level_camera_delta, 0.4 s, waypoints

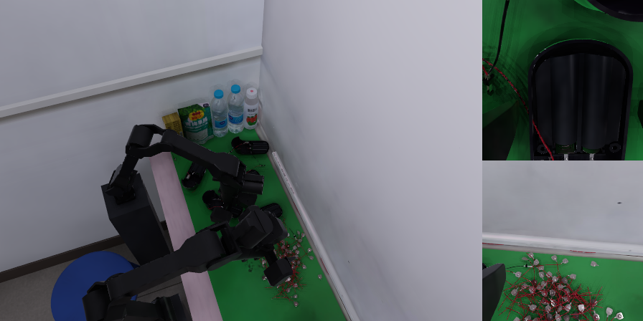R 108 888 343, 70 64 31, 41 -1 -91, 86. L -28 1140 563, 1 100 -1, -36 -1 -93, 71. Camera 1166, 1 83 55, 100 -1 0

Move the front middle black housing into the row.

R500499500500500500500 L500504500500500500489
